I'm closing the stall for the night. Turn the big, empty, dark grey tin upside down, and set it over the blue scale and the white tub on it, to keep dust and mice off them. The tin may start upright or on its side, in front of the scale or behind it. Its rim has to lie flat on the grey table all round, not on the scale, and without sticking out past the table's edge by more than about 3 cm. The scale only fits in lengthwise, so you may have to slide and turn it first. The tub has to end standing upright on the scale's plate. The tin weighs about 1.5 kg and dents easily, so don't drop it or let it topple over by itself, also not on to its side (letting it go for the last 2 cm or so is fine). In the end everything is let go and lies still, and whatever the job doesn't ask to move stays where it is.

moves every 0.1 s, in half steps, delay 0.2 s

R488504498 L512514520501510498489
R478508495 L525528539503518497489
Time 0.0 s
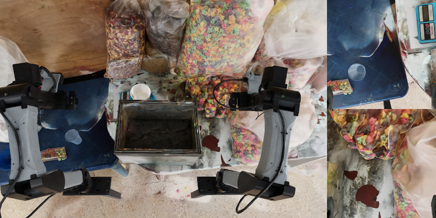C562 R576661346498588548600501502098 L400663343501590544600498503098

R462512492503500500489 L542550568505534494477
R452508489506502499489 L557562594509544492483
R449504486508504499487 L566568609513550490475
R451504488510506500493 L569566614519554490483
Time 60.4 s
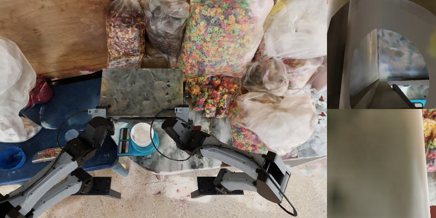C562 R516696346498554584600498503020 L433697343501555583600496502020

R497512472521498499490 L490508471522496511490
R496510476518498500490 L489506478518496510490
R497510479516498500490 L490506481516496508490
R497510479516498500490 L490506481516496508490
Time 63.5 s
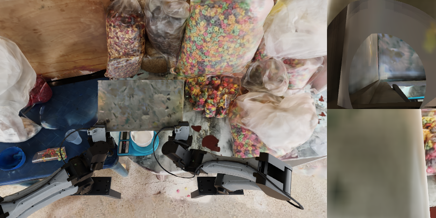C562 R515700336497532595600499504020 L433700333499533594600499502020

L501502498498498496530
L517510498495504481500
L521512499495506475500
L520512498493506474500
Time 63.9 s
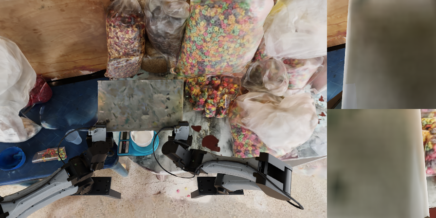C562 R515700336497531595600498504020 L430698334491530595599512506057

L520512498495506475500
L520502470496504476500
L516492440495502481500
L503486427497498487500
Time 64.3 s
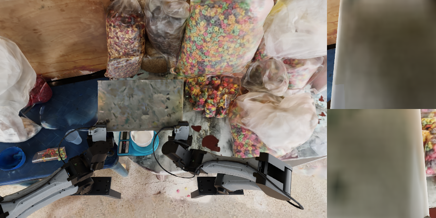C562 R515700337497531595600498504020 L432698333494531595600508503057

L491518438501496508505
L495552452508502525505
L508558462514510537507
L511552470520512542505
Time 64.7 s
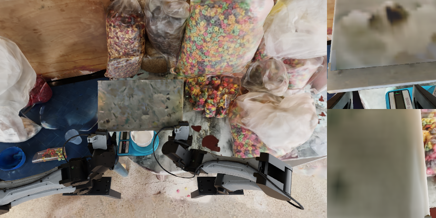C562 R515700336497531595600498504020 L439694324505530595600500494061

L511530478525512542507
L514516480528514541505
L515504481528514541507
L518498481528516544505
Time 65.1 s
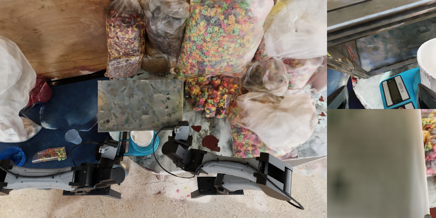C562 R515700336497531595600498504020 L446700318513525596597519482069

L517494480529516547507
L517492480529516550505
L515490481528516551508
L514492483527514556506
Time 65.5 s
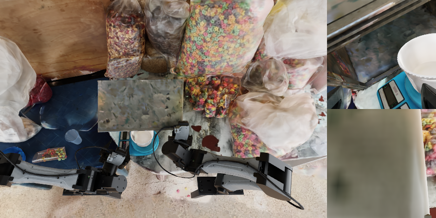C562 R515700336497531595600498504020 L452698314521517596589538474078

L514492486525514557508
L513490490525512557505
L514490496523512557507
L514492499523512557505
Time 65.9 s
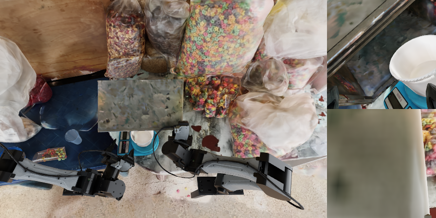C562 R515700336497531595600498504020 L458694311528512595575560471088

L517492501520512558507
L522498502520514558505
L523500503519516559500
L525498508518516556500
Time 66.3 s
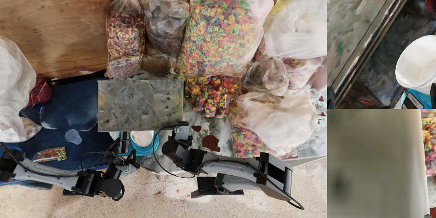C562 R515700336497531595600498504020 L461690310531509595558577474095

L528502507518516556500
L531500507520516555500
L535498505520518555500
L535492505521518551500
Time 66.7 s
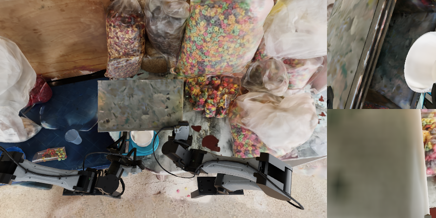C562 R515700336497531595600498504020 L465688311535509593530593480098

L536488506520516548500
L535490505520516548500
R500508490507500501490 L536490506520516548500
R501514480514500501490 L535492505520518548500
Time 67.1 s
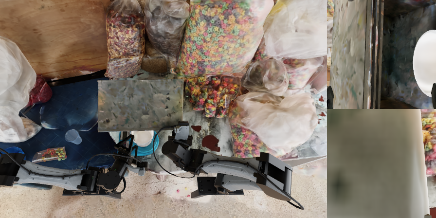C562 R515700336497531595600498504020 L470686312538508592504599489098

R501524470524500502490 L525508505515514533500
R501528467529500503490 L514524501509510520500
R501522477522500502490 L507528498502506510500
R501518483519500502490 L500530500499504504500
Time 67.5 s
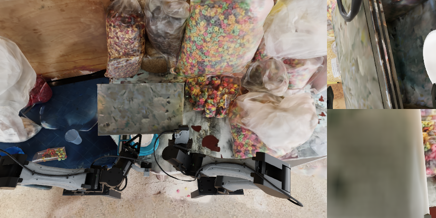C562 R516701333497524597600498504020 L475684313542508590482598500098

R501518486516500503490 L494532501
R501520486514500501490 L494534501
R502518488514500501490 L494534501
R503516490513498503490 L494530501
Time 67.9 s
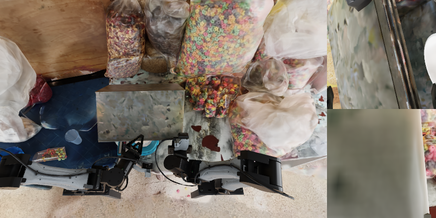C562 R515704330497513599600498503020 L476685313543507590480598502098

R505518491512498502490 L493528502
R505512494509498502490 L492528501
R505514494 L492528501
R507514495 L494520501
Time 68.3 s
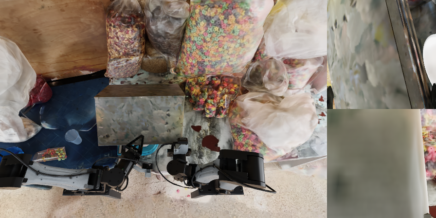C562 R515706328497506600600498503020 L476685313543507590480598502098

R505514497 L497512500
R507514498 L497506500
R507512498 L497504500
R507512498
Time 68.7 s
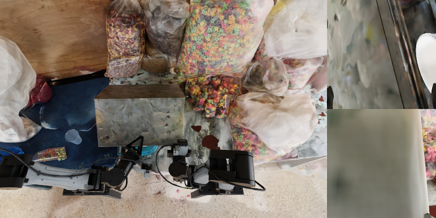C562 R515707327498504600600498502020 L475688313544509590479598501098

R508512499
R508512499
R506512499
R503512500
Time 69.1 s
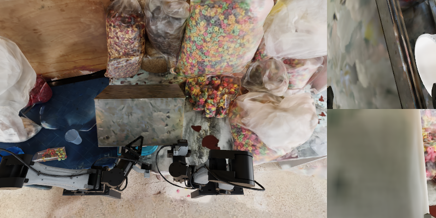C562 R515707327498504600600498502020 L475688313544509589480598500098

R502510501
R502510501
R500508500
R498508499
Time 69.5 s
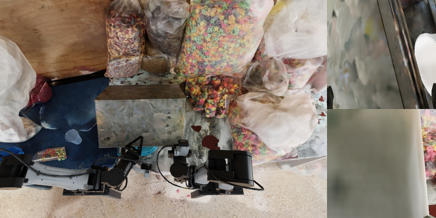C562 R516707327497503600600498503020 L475688313544509589479598500098

R497506500
R499506502
R497506500
R497506500
R499506502
R499504502
R499504502
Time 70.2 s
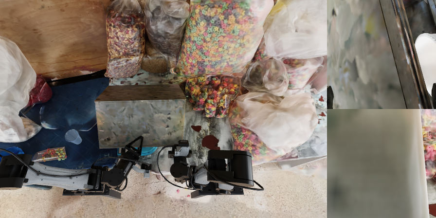C562 R516707327497504600600498503020 L475688313544509589479598500098

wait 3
R499502502500500500523
R499502502500500500523
R499500502499500502520
R490480502503500515500 L502496501
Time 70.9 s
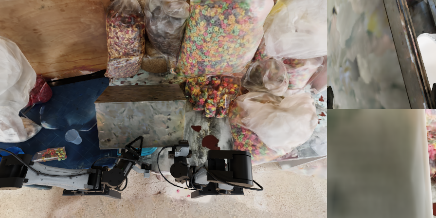C562 R517709326496505600600494504031 L475689313544509589479598500098

R489474501503500521500 L502494501
R489472501503502521500 L502494501
R490478502503502515500 L502494501
R494490495498498512500 L502494501
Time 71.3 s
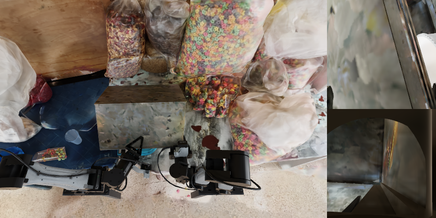C562 R517711326496506600599491505042 L475689313544510589478598500098

R499506489492496506500 L502494501
R501520483486494501500 L502496501
R502528478483492499500
R501536477482490493500
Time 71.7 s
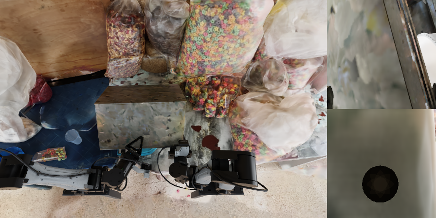C562 R516709327495506600600497505042 L475689313544510589478598500098

R505544475480490489500
R536544478470494486500
R566540482459500487500
R565530487466502488500
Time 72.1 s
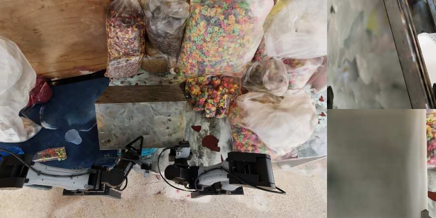C562 R515711323490514599600501509042 L475689313544509590478598500098

R572532497467504480500
R573532509466506475500
R575518515465508479500
R570510516466506482500
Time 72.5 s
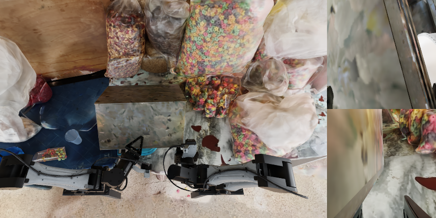C562 R523712323490529595600505509042 L475689313544509590478598500098

R561502517467504483500 L500500490499500494500
R553494520469504485500 L501506480499498492500
R547492518467500483500 L502518473499498492500
R543494517464498484500 L500526469499498489500
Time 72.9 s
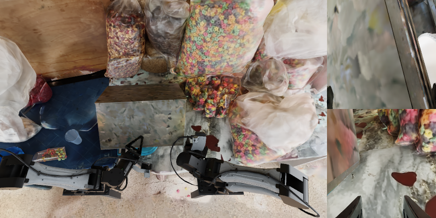C562 R534711327498543590600505500042 L475689313543509590479598500098

R540476512461488484500 L497530472499498486500
R536458506459480487500 L496530473497496485500
R526452500460474488500 L494522479497496485500
R509478489469474487500 L492526478497494482500
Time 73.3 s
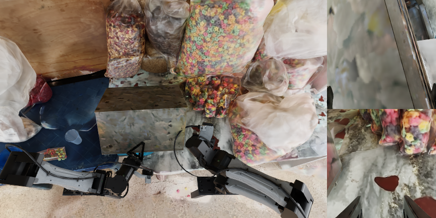C562 R541708332504554584600503493042 L476693309543509590478598501098

R497510479475476487500 L491530477497494482500
R493526476482480488500 L489540475497494482500
R498520483488488490500 L489540478497492482500
R499514489491492492500 L487536484497490479500
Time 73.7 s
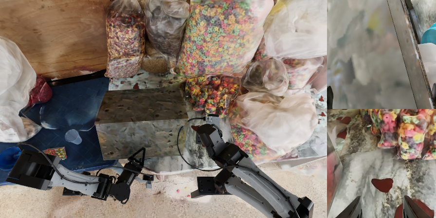C562 R544699334498564577600502500042 L477701304543509590478597501098

R499514492492496494500 L485530487498488477500
R502508494495498496500 L484524492498492477500
R501504498 L482520493498494477500
L482516490498494477500
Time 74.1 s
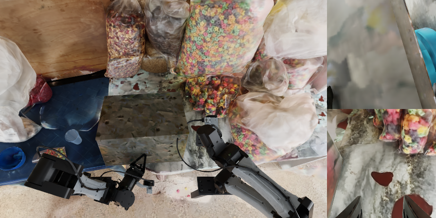C562 R544701332497567574600500504042 L477710300544510589477597501098

L482514488499494479500
L479514491500494482500
L478512492501494483500
L478510495500494484500
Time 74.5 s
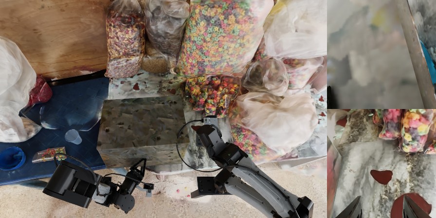C562 R544701332498568574600499504042 L478716298546509588480598500099

L477508497500494484500
L478510498500496490500
L481516498503496497500
L480516499504496498500
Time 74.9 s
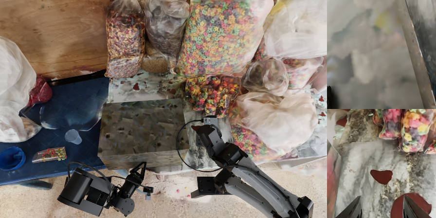C562 R544701332498568574600499504042 L478720295549509587481598500099

L482514500504496498500
L480514496495498493500
L478512492486500486500
L476512491481502485500
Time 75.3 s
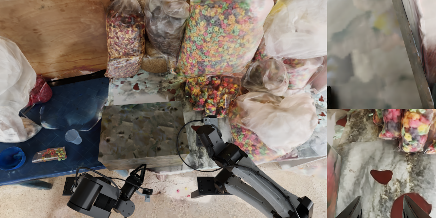C562 R544701332498568574600499504042 L477724294550509586481598501099

L473514496483502489500
L472508493492506501500
L475500487498508506500
L480494483501508508500
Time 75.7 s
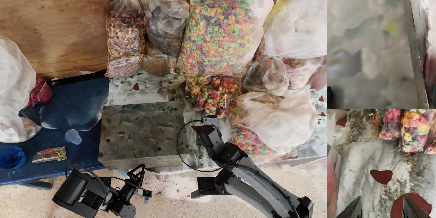C562 R544701332498568574600499504042 L477723292552511585494599490099

L478494489503508513500
L471498497504506517500
L467500502506506518500
L470500501506506518500
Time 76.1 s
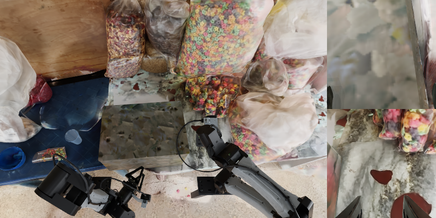C562 R544701332498568574600499504042 L477720288556513582498599486099

L473502501506506518500
L474500500504506517500
L477500499504506517500
L479504503506504515500
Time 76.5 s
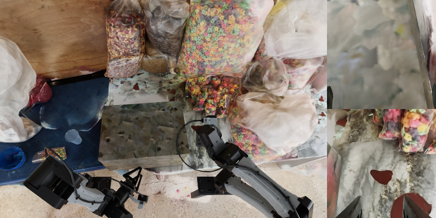C562 R544701332498568574600499504042 L475718287558514580495599486099

L481510508506504515500
L484512507505502512500
L484512507505502512500
L484512507505502512500
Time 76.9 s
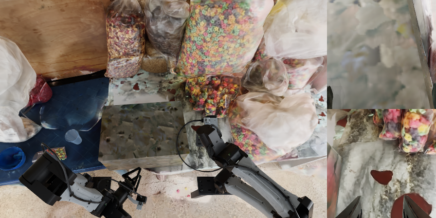C562 R544701332498568574600499504042 L474717286559516579494599485099

L485510506505502509500
L488508505504502508500
L492504504
L496502502
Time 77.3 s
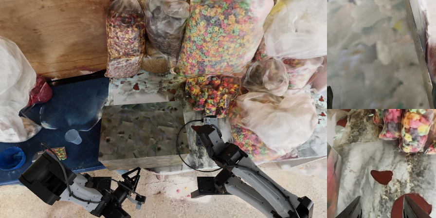C562 R544701332498568574600499504042 L473718287559517579489599487099

hold
hold
hold
L486500517500488497500
